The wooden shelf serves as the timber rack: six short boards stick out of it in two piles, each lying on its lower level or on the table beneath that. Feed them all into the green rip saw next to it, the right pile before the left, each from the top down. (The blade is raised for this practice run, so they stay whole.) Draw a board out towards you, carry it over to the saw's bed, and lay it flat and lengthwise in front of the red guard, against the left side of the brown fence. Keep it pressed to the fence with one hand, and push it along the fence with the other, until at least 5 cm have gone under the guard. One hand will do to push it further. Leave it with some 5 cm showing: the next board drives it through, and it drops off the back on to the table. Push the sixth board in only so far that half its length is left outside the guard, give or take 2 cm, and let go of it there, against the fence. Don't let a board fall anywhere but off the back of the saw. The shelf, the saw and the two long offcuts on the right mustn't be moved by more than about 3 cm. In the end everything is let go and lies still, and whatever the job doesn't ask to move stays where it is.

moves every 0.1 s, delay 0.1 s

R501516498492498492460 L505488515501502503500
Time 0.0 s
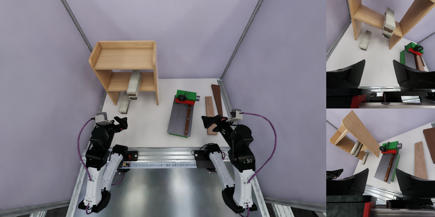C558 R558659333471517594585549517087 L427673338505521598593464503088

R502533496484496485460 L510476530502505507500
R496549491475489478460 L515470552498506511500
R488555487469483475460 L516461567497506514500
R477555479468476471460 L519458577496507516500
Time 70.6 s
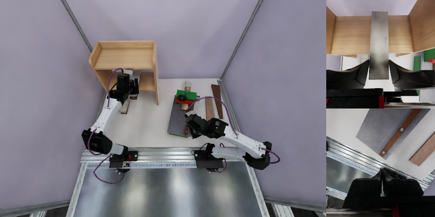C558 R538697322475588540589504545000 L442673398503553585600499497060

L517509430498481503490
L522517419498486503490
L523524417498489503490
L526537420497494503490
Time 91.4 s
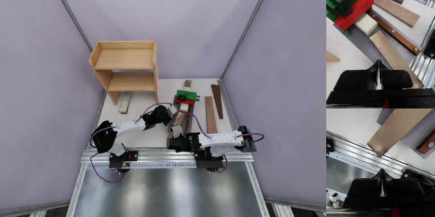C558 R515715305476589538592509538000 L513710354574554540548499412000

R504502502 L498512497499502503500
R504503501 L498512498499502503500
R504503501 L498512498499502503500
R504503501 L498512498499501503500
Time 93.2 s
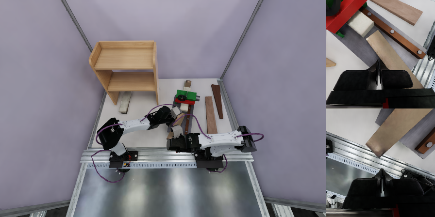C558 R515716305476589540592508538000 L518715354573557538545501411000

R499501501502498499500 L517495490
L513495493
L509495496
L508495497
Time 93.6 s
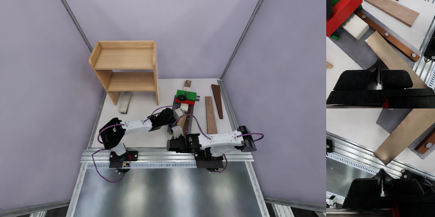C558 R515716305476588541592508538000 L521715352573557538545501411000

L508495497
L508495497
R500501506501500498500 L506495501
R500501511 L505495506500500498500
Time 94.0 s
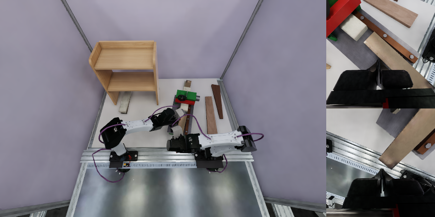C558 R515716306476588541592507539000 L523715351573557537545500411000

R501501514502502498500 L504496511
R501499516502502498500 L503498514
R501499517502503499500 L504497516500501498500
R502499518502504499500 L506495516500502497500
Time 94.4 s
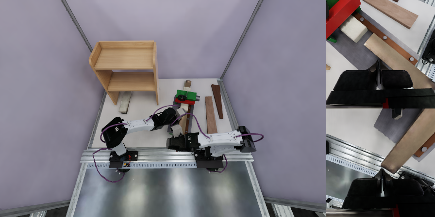C558 R516716308479588542592503539000 L525715353573557537546499411000

R502498520502507501500 L507495516500503496500
R503498522502509501500 L508494514500504496500
R503498523501512502500 L508494513500504496500
R504498524501514503500 L508494513501504496500
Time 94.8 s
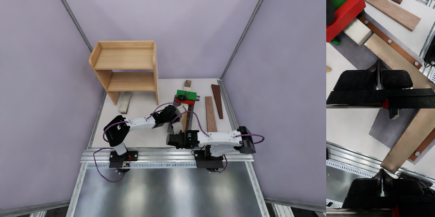C558 R517716313481588544594503534000 L526715357573557537547498412000

R504497524501514503500 L507494513501504496500
R503497524501515504500 L506494514501503496500
R504497525502515504500 L506494514500503496500
R504497526503515504500 L506494514500503496500
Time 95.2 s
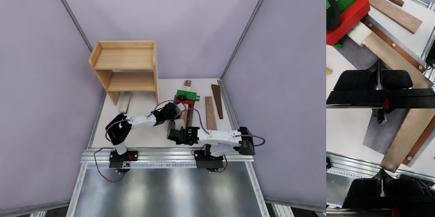C558 R519716319485587546597504523000 L526715361573557537548496412000

R504497527504512503500 L506494514501504496500
R505497527504510501500 L506495513501504496500
R505497528505508500500 L506494513502503496500
R505497528506506499500 L506494514502503496500
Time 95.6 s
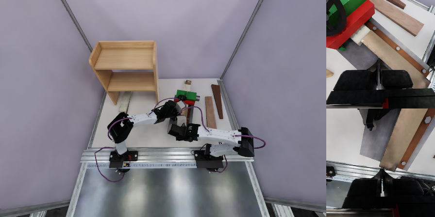C558 R520716325489587549599505513000 L527715365574556537548495412000

R505495530508505499500 L506494514503503496500
R505494531509504498500 L506494514503503497500
R506493536513506497500 L506494514504503497500
R507492539515507496500 L506494514505504498500
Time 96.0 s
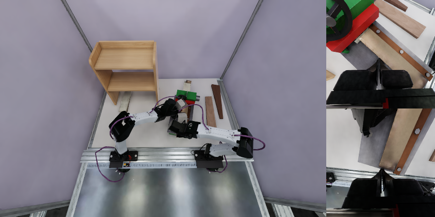C558 R522715331492585552599503510000 L528715368574556538549495413000

R508491543518510495500 L506494514504506497500
R510490546520512495500 L507494514503508496500
R510490549520514496500 L506494514499511492500
R511489551521515497500 L507494512497514488500
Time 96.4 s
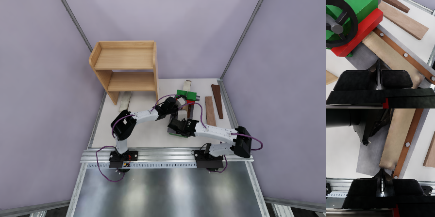C558 R524715339499579561600497505000 L529715372575555538548495412000

R512489553520517498500 L501492509493518484500
R512489554520517498500 L497491505491521480500
R512491556519517500500 L480486498497526481500
R511492556517516501500 L466482493506529481500
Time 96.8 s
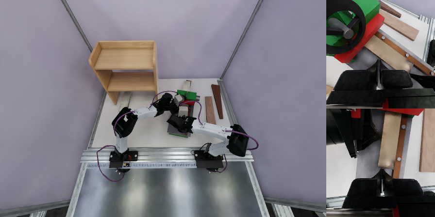C558 R527715352511569572599493491000 L528714376585547524536483408000

R509493555514513504500 L440492489510521490500
R508494553511510505500 L421499487512512497500
R506494549508505506500 L406503488512498505540
R506494545507502505500 L400509492510489509540
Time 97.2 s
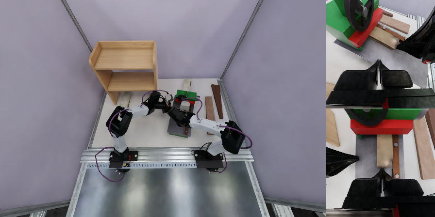C558 R531716366521562576597495477000 L512714377591539515522484404003

R505495534504500504500 L399515490506481512540
R503497524502499504500 L399518490503476513540
R498498501492491503500 L399522489498469512540
R495497483484485503500 L399524487493464511534
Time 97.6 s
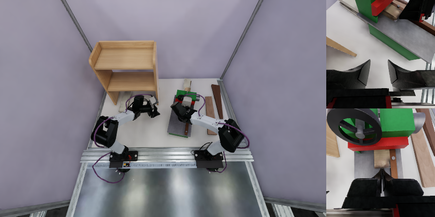C558 R535715375523559577597496475000 L482716375583545534542491410065

R497492455477479501500 L399525488491459509510
R501482434473476500500 L400526488489456506505
R505474414471472500500 L400523492491453504500
R505469404471470501500 L401521496493452502500
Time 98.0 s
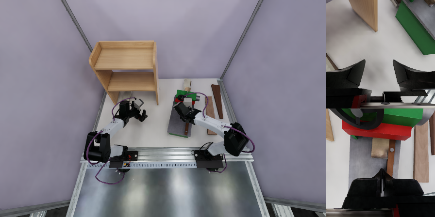C558 R536714364513572568599491491000 L453720374559552561575492434086

R506468400473468502500 L403519500496454502500
R508469400475468503500 L404519503499457503500
R508472413479471504500 L415509511504467506500
R506474426483473505500 L426499518508477508500
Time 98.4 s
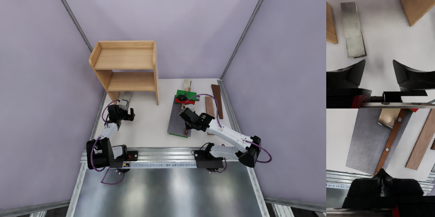C558 R537704338493585553597494523000 L424723376525556579597492475086

R502480450489481506500 L450500516506487506500
R497484468494486506500 L466501513505492504500
R495489482497492505500 L480495510505497503500
R494491490498495504500 L487492508505499503500
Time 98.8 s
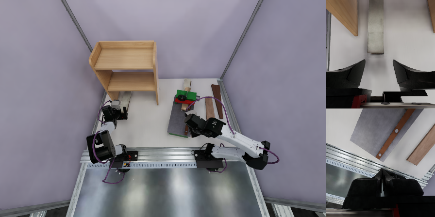C558 R539699324481588543591499541000 L409727379510557582599494492086

R494491494498497504500 L490491506505500503500
R495491495498499505500 L492491505505500503500
R495491496498499505500 L494493504504500503500
R494491496498499505500 L494494503504500503500
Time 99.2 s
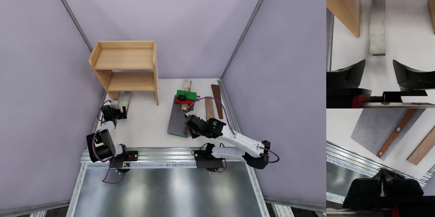C558 R539699323481589542590499543000 L408726380509555583600495492086

R495491496498499505500 L495495502504500503500
R497494497499499503500 L496496502503501502500
R499498498 L499498500
hold
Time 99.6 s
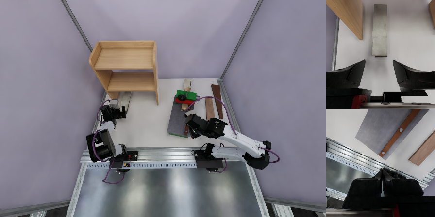C558 R538697322477588541589503545000 L406725381508553585600497493086

L503501498
L503502498
L502502498
L502502498
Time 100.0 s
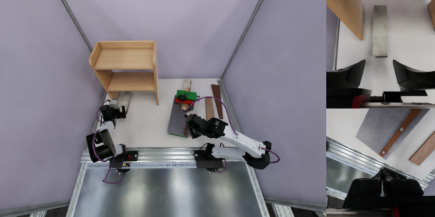C558 R538697322476588540589504545000 L406725381508552585600498492086

L501502498
L501502498
L501502498
L501502498
L500501514501498500500
L499500530503497501500
L500506545503497500500
L501508555502497500500
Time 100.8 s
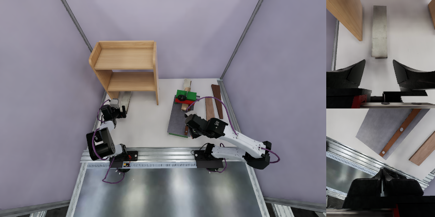C558 R538697322476588540589504545000 L407727383509553584600497491086

L500504554503497500500
L499501549504498501500
L498499534503498501500
L498501524502499501500
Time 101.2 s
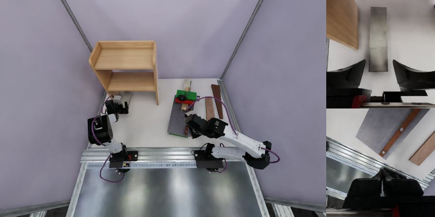C558 R538697322476588540589504545000 L408732396510554584599497490086

L498499515
L498497512
L499496511501499501483
L499495512502499501483
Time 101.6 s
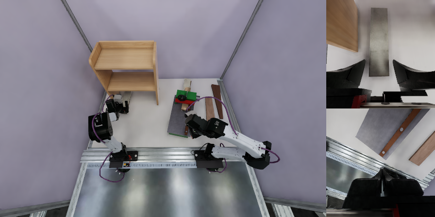C558 R538697322476588540589504545000 L408733398510554583599497490085

L499495511501499501487
L499496511
L499497509
L499499504
